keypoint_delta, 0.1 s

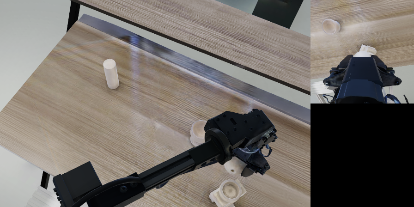R 150 639 226, 0 100 0, 78 0 -62, 41. Camera 810, 0 88 48, 100 0 0

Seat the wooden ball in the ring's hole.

R498498481510500494492500506
